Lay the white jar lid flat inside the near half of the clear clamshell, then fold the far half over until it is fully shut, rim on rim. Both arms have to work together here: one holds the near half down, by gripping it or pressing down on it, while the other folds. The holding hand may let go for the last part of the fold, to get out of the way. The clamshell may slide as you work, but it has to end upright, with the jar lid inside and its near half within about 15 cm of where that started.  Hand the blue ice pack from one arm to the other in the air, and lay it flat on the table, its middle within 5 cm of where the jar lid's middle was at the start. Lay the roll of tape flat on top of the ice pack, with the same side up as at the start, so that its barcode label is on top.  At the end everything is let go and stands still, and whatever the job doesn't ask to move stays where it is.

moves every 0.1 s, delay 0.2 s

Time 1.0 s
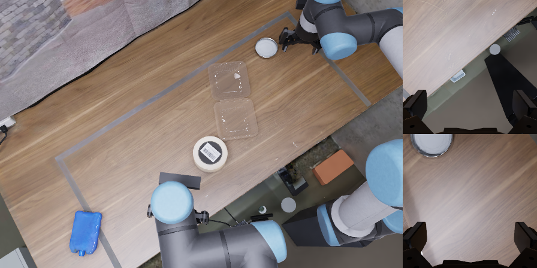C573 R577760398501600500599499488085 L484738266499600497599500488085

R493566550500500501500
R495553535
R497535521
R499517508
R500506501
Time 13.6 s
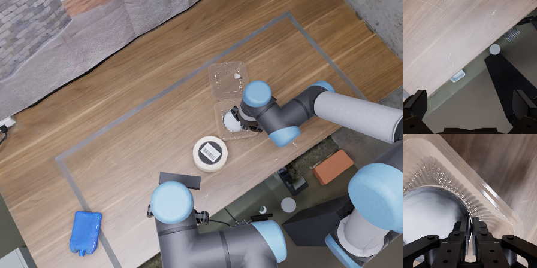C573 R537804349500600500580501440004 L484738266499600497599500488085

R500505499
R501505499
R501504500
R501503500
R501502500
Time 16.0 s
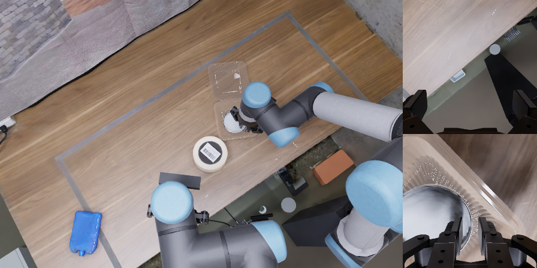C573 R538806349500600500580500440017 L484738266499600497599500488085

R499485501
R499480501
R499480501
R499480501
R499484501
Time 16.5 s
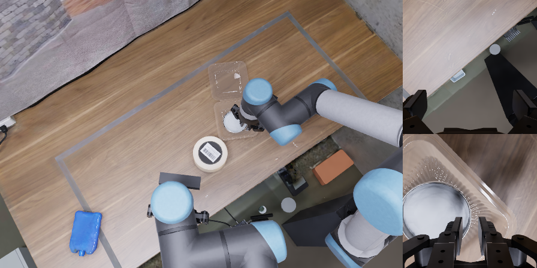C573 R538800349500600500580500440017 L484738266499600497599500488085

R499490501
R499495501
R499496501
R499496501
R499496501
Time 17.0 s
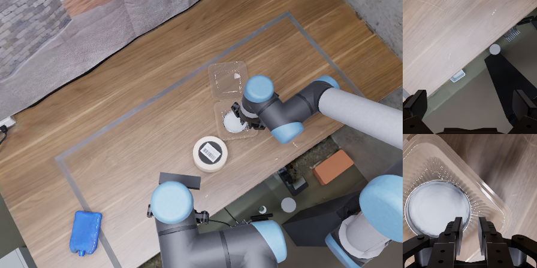C573 R538796349500600500580500440017 L484738266499600497599500488085

R499498501
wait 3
L501499503500501499500
L502498513500504498500
L505496527501508495500
L507494544501512492500
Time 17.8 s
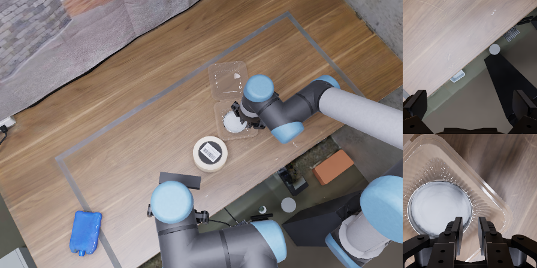C573 R537795349500600500580500440017 L484738267500600497599500487085

L509494558502515489500
L510496572503518487500
L510500583505521485500
L510506594507523484500
L509514601509524483500
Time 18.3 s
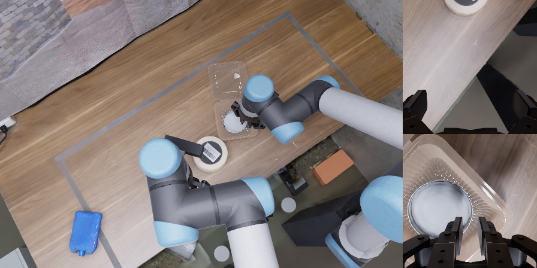C573 R537795349500600500580500440017 L488737286512599497594488469085

L509522605511525483500
L508531607512526482500
L506540606514525482500
L505549603516524482500
L504556596518522483500
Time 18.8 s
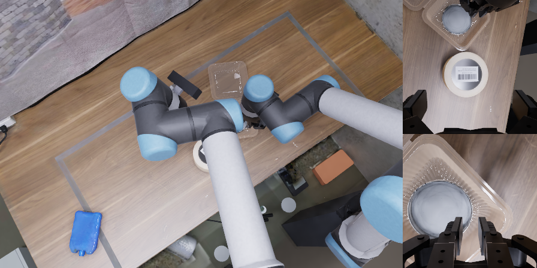C573 R537795349500600500580500440017 L493746336541591501566471430085

L503561588519521484500
L501563578519518485500
L501563568518516487500
L500561556517514488500
L500555545515512490500
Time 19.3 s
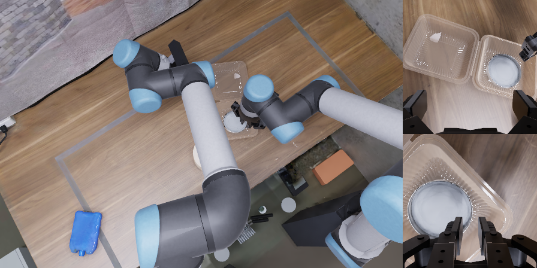C573 R537795349500600500580500440017 L496772377564576507531482407085

L499547534513509492500
L500535524510506494500
L499522514506503497500
L499510506503501499500
L498503502
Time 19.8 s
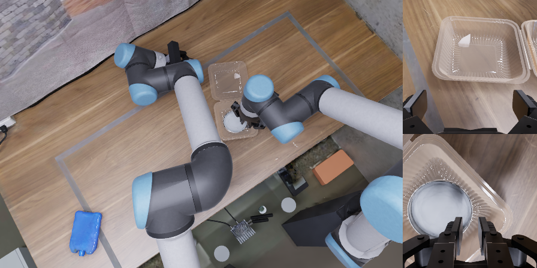C573 R537795349500600500580500440017 L497794394575565510515498401085

hold
hold
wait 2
R502500499502497499500 L500502501500500500493
R503500498505493498500 L501503501500500500493
R506500497508488498500 L502506501500500500482
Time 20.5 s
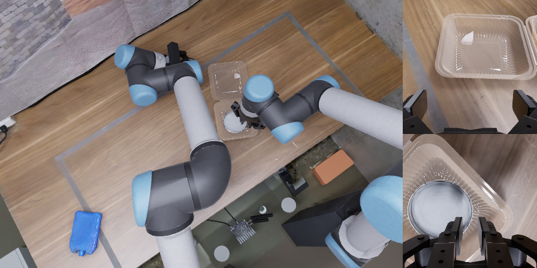C573 R537795349500600500580500441017 L496795395576565511514500401085

R507501496510485497500 L502507501500500500488
R508501496511483497506 L503509501500501499478
R508501496512483497506 L504509501500501499488
R508501496512483497509 L505509501500501500477
R508501495511484497500 L505508501500500500488
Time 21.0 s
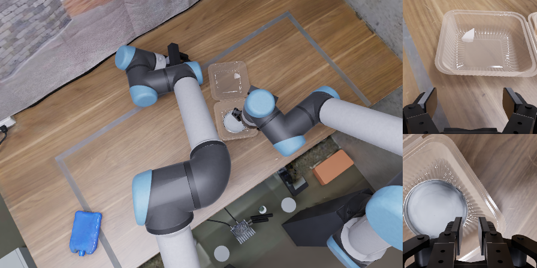C573 R540796348502599514591504458020 L497798395576564511514500401061

R508501495511483497506 L505509500500500500477
R508500495511483497500 L505510500499500500488
R508501495512483497505 L505510500499500500477
R508501495511484497500 L505510501499500500488
R508502496511484497505 L505509501500501500477
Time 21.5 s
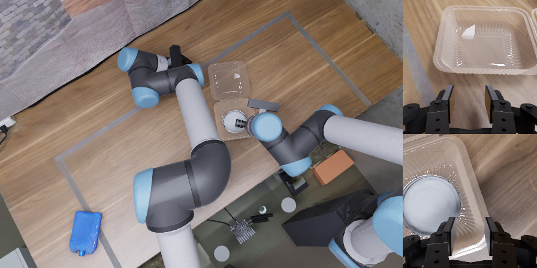C573 R543796346500595531598505482029 L498801395576564511514500401031

R507502496511483496500 L505509500500501500488
R506505498510486496505 L506508500500501500482
R506507499507489497500 L507507501500500500493
R505507500503494498500 L506505501499500500494
R503507500501497499500 L505504500
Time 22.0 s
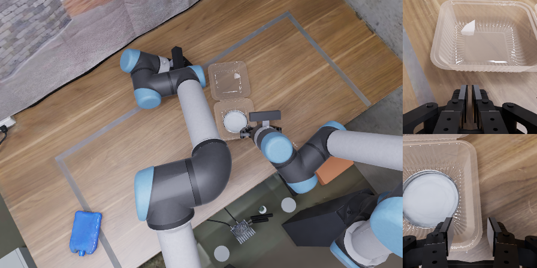C573 R545796345494587548600501509035 L499804396576564510513500401004

R501507501 L505503500
R501508502 L506503500
R502507502 L506503500
R502507502 L505503500
R502507502 L505502500
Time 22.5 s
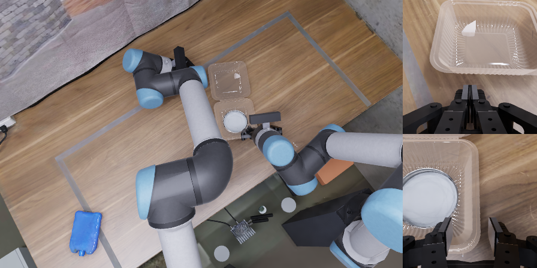C573 R546798346493586550599500513036 L501805396576564510513500401001

R501506501 L504502500
R501505501 L504502500
R501505501 L504501500
R501505501 L504501500
R501505501 L504501500
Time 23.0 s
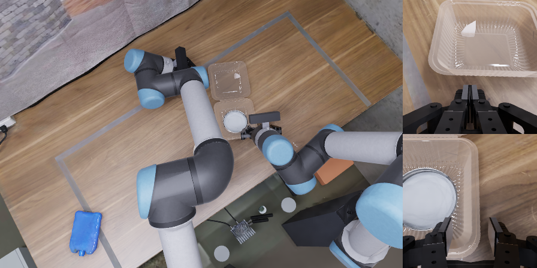C573 R546800347493586550599500513036 L502806396576565510513500401001

R501504501 L504501500
R501504502 L504501500
R501504502 L504501499
R501504502 L504501499
R501504501 L504501500
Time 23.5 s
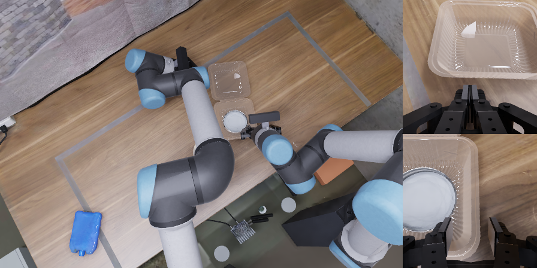C573 R546801347493586550599500513036 L503806396576565510513500401001

R501504501 L504500501
R501505501 L504500500
R501505502 L504500500
R501504501 L504500500
R501503501 L503499500
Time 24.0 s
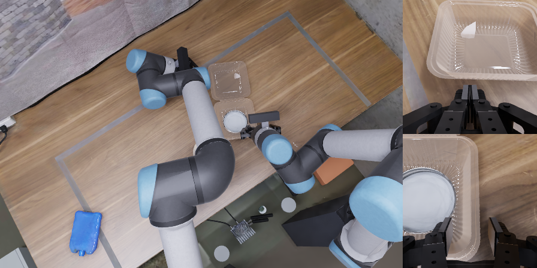C573 R546802348493586550599500513036 L503806396576565510513500401001

R501502500 L502499500
R501502500 L502499500
L502499500
L501499500
hold
hold
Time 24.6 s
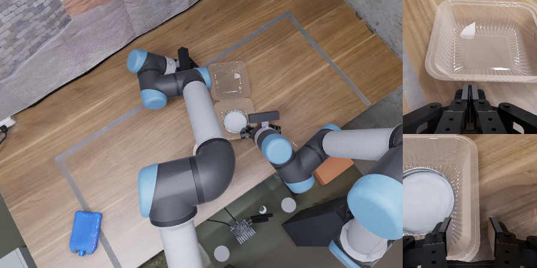C573 R546803348493586550599500513036 L504807396576564510513499401001

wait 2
R500501500500500500464
R500501500500500500464
R500500500500500500464
R500500500500500500479
R500500500500500500487
R500500500500500500487
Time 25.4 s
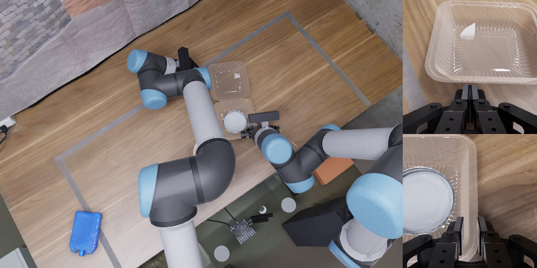C573 R546803348493586550599500513013 L504807396576564510513499401001

R500500500500500500487
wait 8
L502498501
L504496501
L504491501
L502486500
L500486500
L500486499
L500486497
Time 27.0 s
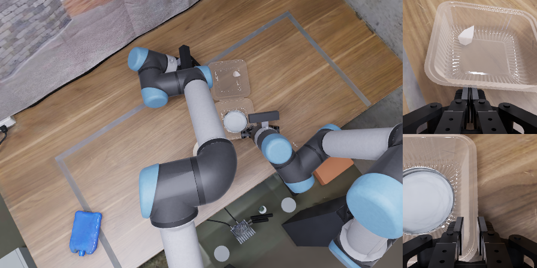C573 R546803348493586550599500513013 L505803396576564510513500401001

L500483496
L500484496
L500490498
R501500501 L501491497
R502500503 L502489496
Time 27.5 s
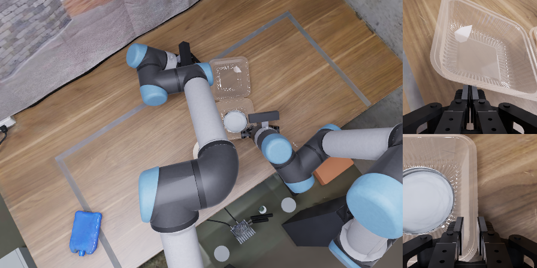C573 R546803348493586550599500513013 L505796395576564510513500401001

R502500504 L503485495
R502500504 L503486496
R502500504 L503487495
R503500504 L504487493
R503500505 L504487492
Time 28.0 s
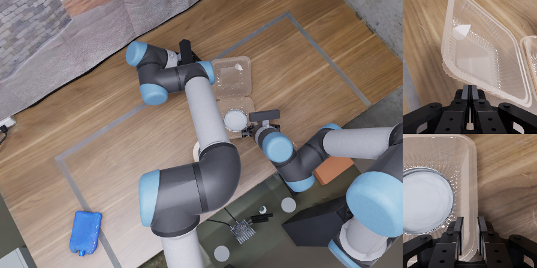C573 R546803349493587550599500513013 L506791394576564510513500401001

R502500504 L504489493
R502500504 L504490492
R502500504 L505490490
R503500505 L505489488
R502500505 L504492491
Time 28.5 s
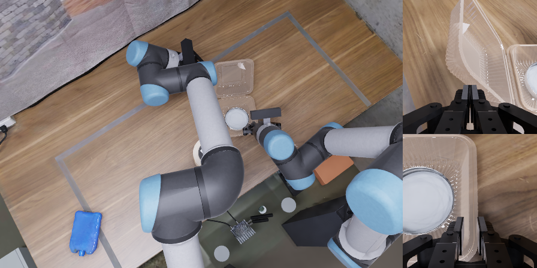C573 R548803351493587550599500513013 L508785391576564510513500401001

R502500505 L504494490
R502501505 L505495489
R503501505 L506494486
R502501504 L504495489
R502500504 L504497489
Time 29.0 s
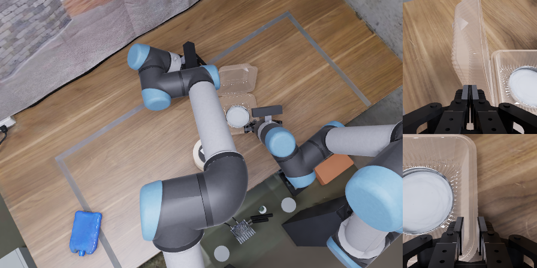C573 R549803353493587550599500513013 L510781386576564510513500401001

R502500504 L504498488
R503500505 L505498485
R502500504 L504499489
R502500505 L504501488
R502500505 L505503488
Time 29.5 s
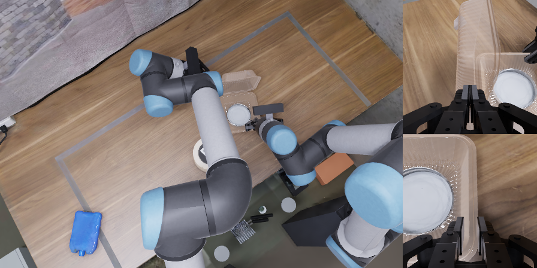C573 R550803354493587550599500513013 L512779380576564510513500401001

R503500506 L506503484
R502500504 L504502489
R502500504 L504504489
R502501504 L504506489
R502501505 L505508486
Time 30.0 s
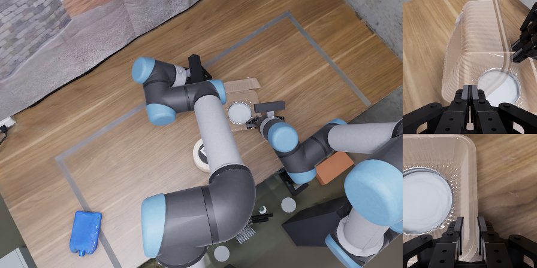C573 R551803356493587550599500513013 L514780374576564510513500401001

R502501504 L503506489
R501500503 L503507489
L502509488
L502511486
L501509489
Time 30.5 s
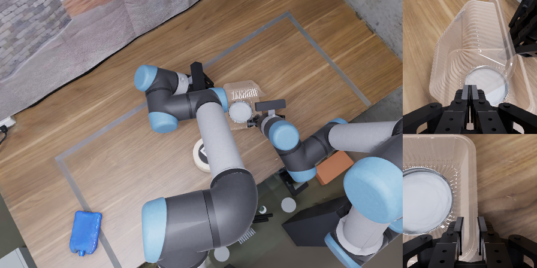C573 R551803358493587550599500513013 L515782369576564510513500401001

R500500501500500500521 L501506493
R500500501500500500521 L500504496
R500499500500500500521 L499503497
R500497499500500500513 L499503497
R500492496 L499502498
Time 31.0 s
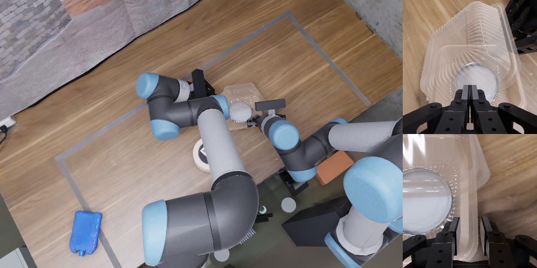C573 R551803358493587550599500513027 L516785365576564510513500401001

R500487493 L499502498
R501484491 L499502499
R501484491 L499502499
R501484492 L499502499
R500484492 L499503498
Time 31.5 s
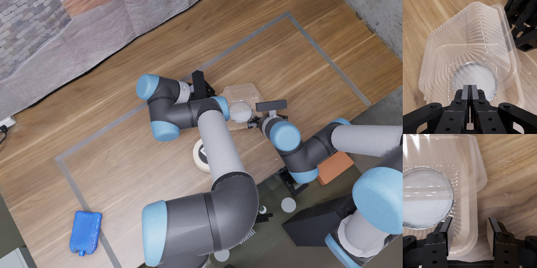C573 R552799355494587549599500513034 L516786365576564510513500401001

R500488494 L499502498
R500488493 L499502499
R501487492 L499502499
R501483491 L499502498
R501483491 L499503498
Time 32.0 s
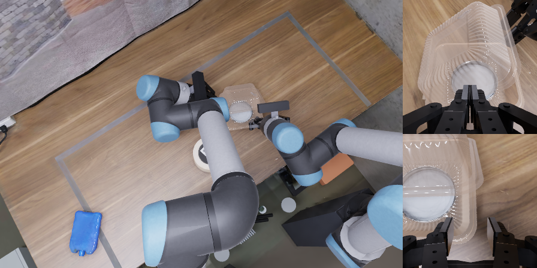C573 R552794352494587549599500513034 L516786364576564510513500401001

R501483491 L499502498
R501483491 L499502499
R501484491 L499503498
R500489494 L499502499
R500489494500500500521 L499506496
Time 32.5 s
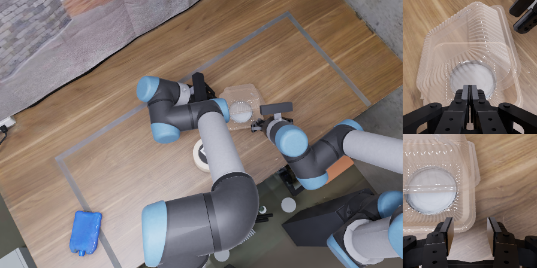C573 R553787349494587549599500513034 L516787363576564510513500401001

R501487494500500500521 L499509494
R502483492501500501520 L500512492
R502483492501500501509 L500512492
R501489495 L500509495
R501490496500500500510 L499510495
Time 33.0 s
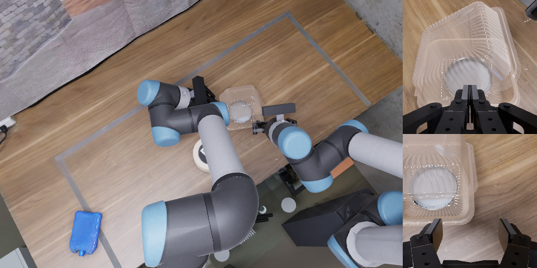C573 R553783346494587549599500513055 L516789362576564510513500401001

R501491496501500500510 L499512496
R502489495501500500509 L500515494
R501490496 L500514495
R502491496 L500513495
R501491496 L500512496
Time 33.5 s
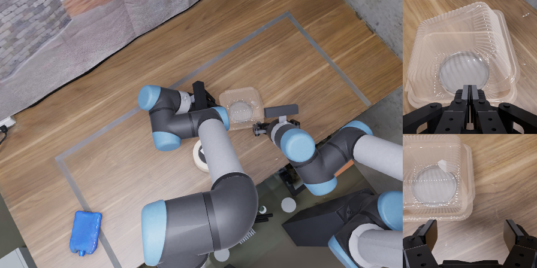C573 R554778344494587549599499513065 L517793359576564510513500401001

R501492497 L500511496
R501494498 L499510497
R501494498 L499510498
R501495498 L499510499
R500495498 L500510498
